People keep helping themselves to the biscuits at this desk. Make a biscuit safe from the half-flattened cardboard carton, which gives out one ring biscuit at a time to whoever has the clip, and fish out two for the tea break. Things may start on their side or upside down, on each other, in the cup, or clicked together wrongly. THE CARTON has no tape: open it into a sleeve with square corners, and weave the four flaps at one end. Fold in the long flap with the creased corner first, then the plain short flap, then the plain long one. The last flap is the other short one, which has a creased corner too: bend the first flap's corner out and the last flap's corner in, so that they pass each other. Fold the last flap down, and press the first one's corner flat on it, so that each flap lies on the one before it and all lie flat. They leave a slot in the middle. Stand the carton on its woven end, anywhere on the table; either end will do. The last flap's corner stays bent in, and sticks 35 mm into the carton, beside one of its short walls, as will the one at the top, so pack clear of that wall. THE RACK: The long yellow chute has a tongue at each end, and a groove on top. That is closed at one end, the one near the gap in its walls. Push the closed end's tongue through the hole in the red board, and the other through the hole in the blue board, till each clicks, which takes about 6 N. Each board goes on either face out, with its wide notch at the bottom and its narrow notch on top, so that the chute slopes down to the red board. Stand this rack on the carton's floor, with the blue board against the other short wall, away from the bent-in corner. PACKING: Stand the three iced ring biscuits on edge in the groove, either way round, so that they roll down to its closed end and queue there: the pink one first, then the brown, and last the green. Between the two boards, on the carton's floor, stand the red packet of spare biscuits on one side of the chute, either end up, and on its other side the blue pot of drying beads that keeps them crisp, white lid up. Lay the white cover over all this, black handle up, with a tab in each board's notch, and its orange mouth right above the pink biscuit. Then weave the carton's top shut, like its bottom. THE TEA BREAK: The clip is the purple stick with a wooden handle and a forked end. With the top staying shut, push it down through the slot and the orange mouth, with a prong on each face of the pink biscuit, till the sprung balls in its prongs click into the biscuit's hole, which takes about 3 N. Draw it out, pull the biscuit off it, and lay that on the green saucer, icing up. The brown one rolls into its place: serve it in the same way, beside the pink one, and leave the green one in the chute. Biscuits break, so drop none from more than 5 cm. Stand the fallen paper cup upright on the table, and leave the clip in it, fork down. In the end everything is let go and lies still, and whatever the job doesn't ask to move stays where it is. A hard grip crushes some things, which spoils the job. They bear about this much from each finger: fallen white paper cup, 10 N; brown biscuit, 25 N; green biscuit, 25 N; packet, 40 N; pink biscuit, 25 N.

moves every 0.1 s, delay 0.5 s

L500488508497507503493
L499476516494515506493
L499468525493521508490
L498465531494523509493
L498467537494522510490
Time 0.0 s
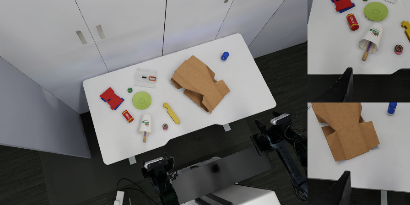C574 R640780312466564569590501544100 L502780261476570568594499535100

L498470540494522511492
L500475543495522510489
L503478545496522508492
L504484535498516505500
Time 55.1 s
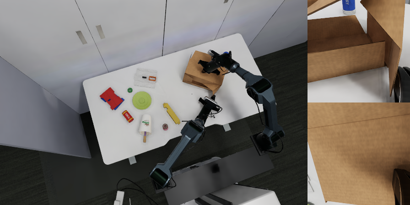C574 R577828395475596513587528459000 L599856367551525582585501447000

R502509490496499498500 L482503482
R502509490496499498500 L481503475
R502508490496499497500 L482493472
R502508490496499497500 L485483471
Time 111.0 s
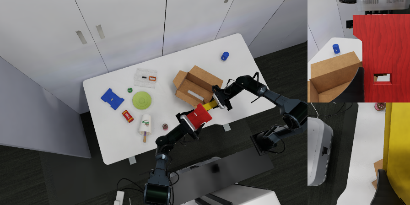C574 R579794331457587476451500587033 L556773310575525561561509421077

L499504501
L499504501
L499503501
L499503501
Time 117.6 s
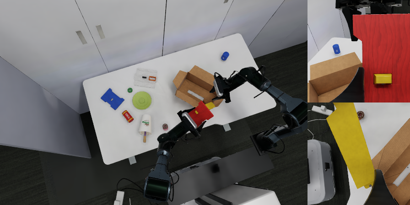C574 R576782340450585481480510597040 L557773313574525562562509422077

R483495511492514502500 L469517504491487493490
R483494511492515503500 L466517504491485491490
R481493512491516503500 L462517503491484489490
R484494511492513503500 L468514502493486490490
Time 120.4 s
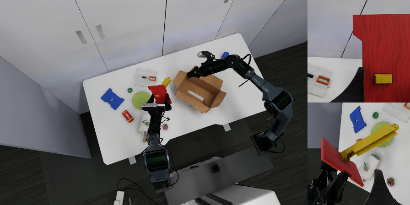C574 R545770364426568498563570535040 L510785344516518597590457493077

R489495506492507504500 L521512512495497498490
R487496507490509505500 L509508506496498499490
R485497508487511506500 L500505501
R484506510484513508500 L498503500
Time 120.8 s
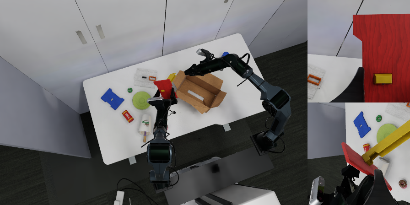C574 R543768366424565499563574522040 L518788351514521597588453497077

R485515511482514509500 L498503500
R490528511482514508500 L498503500
R495539510483514507500 L498503500
R498533508488511505500 L498502500
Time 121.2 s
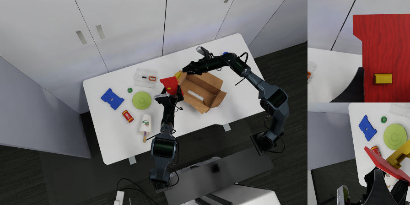C574 R539767368421562501562579505040 L525791356514524596587451500077

R503533511490511503500 L498501500
R506533512491512503500
R508534512491512502500
R506524510495508501500
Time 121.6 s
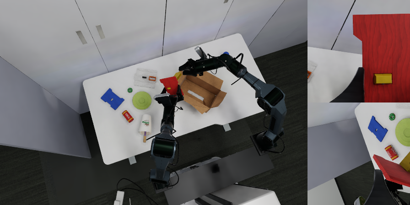C574 R535773370417556501555582483040 L525792356514524596587451500077

R506520508496507500500
R507518506497506500500
R507519506496506500500
R507517506497505500500
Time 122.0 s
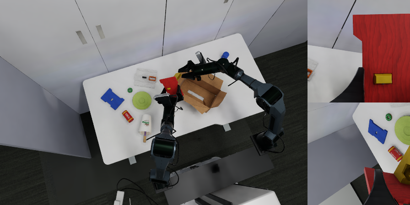C574 R536785372415553506548580463040 L525792355513526596587451501077

R506514506497505499500
R505513505498504499500
R505512504498504499500
R505513504498503500500
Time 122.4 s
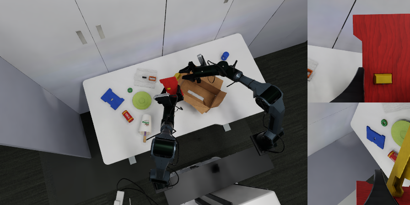C574 R538791373416554509545578456040 L525792355513526596587451501077

R505513504498503500500
R504511503
R503508503
R502505503
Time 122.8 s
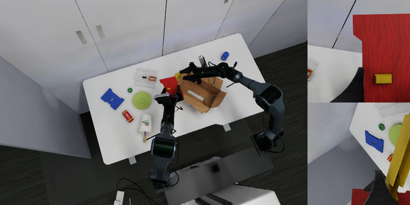C574 R540794374417554512543576452040 L525792355513526596587451501077

R502504503
R502505503
R502505503
R502503502
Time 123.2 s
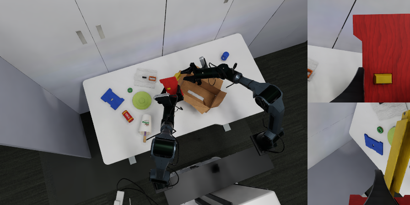C574 R540797374417555513542575449040 L525792355513526596587451501077

R501502501
hold
hold
hold
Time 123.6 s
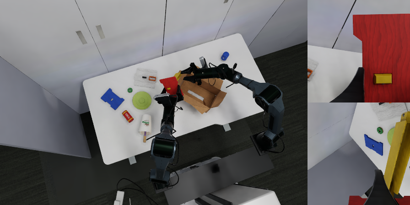C574 R541797375417555513542575449040 L525792355513526596587451501077

R492506499498501499500
R486511499497501499500
R483513500496501500500
R482509497
R484506498
R486502499
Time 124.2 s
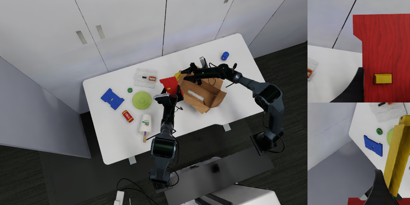C574 R541798375417555513542575449040 L525792355513526596587451501077

R487501500
R490499499
R490499499
R489500499
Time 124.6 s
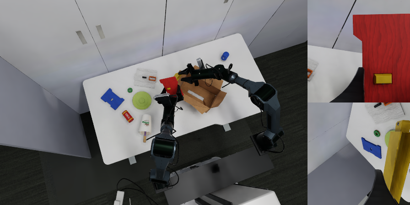C574 R537804376418556512542573445040 L525792355513526596587451501077

R488500499
R490500498
R492498498
R494497498
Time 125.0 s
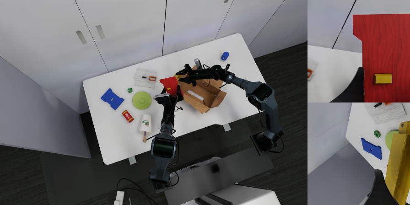C574 R535805376418556512542573445040 L525792355513526596587451501077

R495496498500500500461
R495495498500500500461
R495495498500499500476
R496496498501498500483
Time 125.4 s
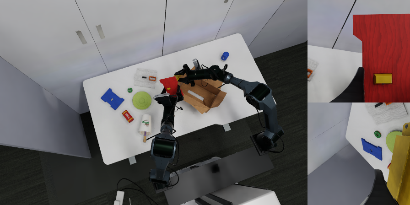C574 R533807376418556512542572445040 L525792355513526596587451501077

R496496497501499500483
R497498497500499500483
R498498497
R498498497
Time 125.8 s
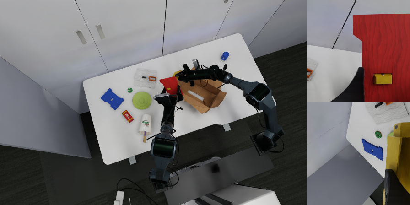C574 R532806376418556513541572444017 L525792355513526596587451501077

R498498497
R498498497
R499499497
R499499498
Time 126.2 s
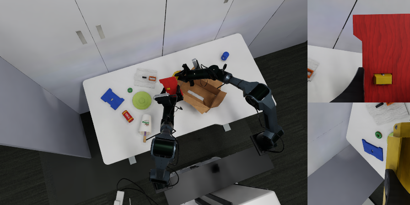C574 R532806377419557513542572445017 L525792356513526596587451501077

R499499498
R499499498
R499499498
R499499498
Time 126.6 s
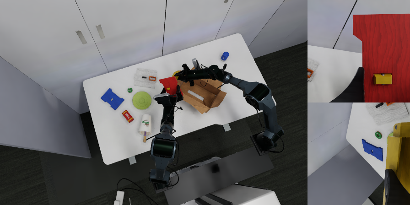C574 R532806377419557513542572445017 L525792356513526596587451501077

R499499498
R499499498
R499499498
R499499498
R499499498
R499499498 L501500500500500500514
L501500500500500500514
L501500500500500500511
R503500505 L499502499
R506501511501503500490 L499503499
R506500511501503500490 L499502499
R505500510501503500490 L499502499
R504500508 L499502499
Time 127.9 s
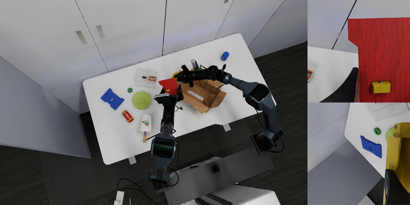C574 R530806373418556509543572446017 L525791356513525596587451501089

R502500505 L497498485500500501508
R501500503 L495493471500500501508
L496493471
L496484474
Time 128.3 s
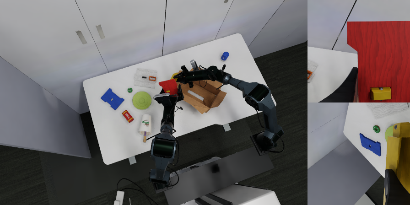C574 R531806374418556510543572446017 L525791356513525596587451501089

L497475475
L496471473
R507490499507496499490 L490480477496500500500
R513479498514492498490 L483489482494500501500
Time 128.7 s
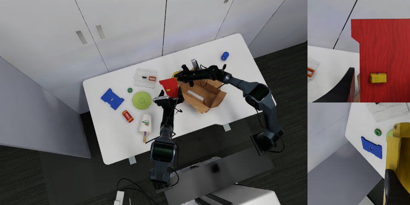C574 R531806375418556512542573446017 L524789349513525596587451501096

R516472498518490497490 L473506494491500501500
R516469496519489497490 L468519503489501500500
R513476495516490497490 L472522507490501500500
R512481493514490496490 L472524506489500500500
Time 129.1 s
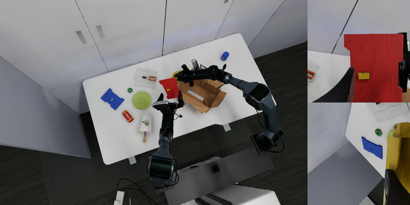C574 R531806375418556512542573446017 L523779343513521597587451499096

R512483492513490496490 L469527504488499501500
R513483491514490496490 L464530503487499500500
R509488493510492497490 L474524501490499500500
R509488493510492497490 L474524498490498500500
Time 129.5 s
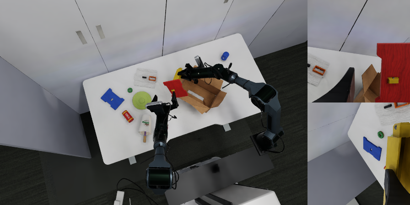C574 R537796376418555515548581466017 L512779341512529595587451504096

R511487492511492497490 L470526496489497500500
R513484491513491496490 L463529495487496500500
R510487492510492497490 L471524495489497500500
R510487492511492497490 L471524495489497500500
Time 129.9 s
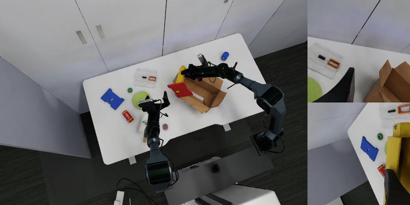C574 R540791375419556516553583480017 L503785342510537592587452510096

R512487491512491496490 L466525496489495501500
R514486491514490495490 L461528496488494501500
R515484491514490495490 L459529501488492502500
R516485491514491495490 L459528507489491503500
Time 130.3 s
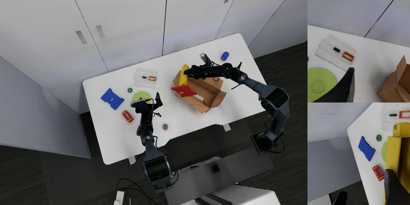C574 R543786373419556517556583493017 L494791341508546589587453517096

R516486490515491495490 L458527511490490504500
R511491492510493496490 L470520507492493503500
R510492492510493496490 L471521508492493503500
R512491492511493496490 L469523512492492504500
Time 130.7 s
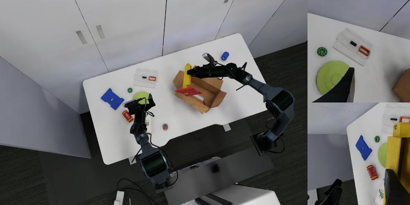C574 R548781372419556518558580511017 L482798341502555583586457526096

R515489491513491495490 L465527516491490505500
R511491493510493496490 L473522510492491503500
R511492493510493496490 L472524509492491503500
R512492492511493495490 L471527510491491503500
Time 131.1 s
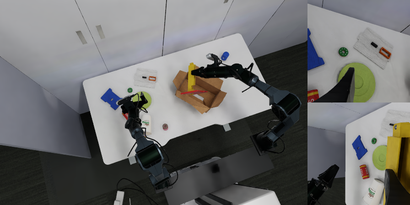C574 R552776370420556520560576525017 L472803345494561579585462536096

R515491491513492494490 L467532512490490504500
R512493492511494495490 L475526508491492503500
R512494492511493495490 L476529506490492502500
R513494492512493495490 L475532506490491502500
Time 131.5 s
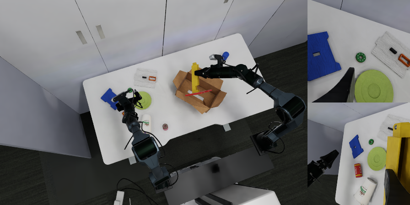C574 R555773368420556521560571537017 L463809349485565574583468545096

R515492491513492494490 L472537507488489502500
R512494493510494495490 L478530503490492502500
R512494492510494495490 L480532501490491501500
R513495491511493495490 L479536500489491501500
